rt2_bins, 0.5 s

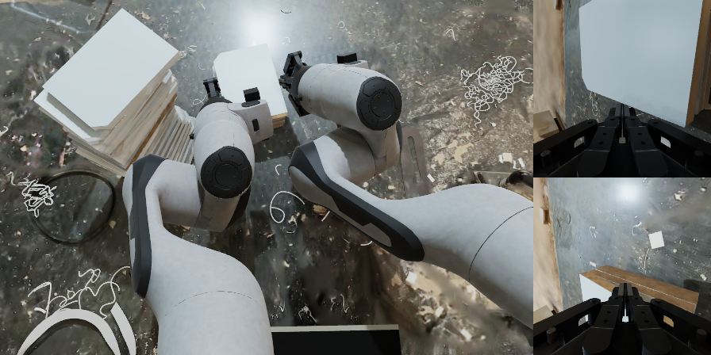R 809 0 90, 50 34 -79, -78 -22 -59, 1. L 766 143 93, 66 16 -73, -71 -20 -68, 1. Camera 433 36 831, 22 0 -97, 1 -100 0

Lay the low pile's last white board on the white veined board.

0 131 123 117 127 128 130 255 126 136 117 128 129 129 255
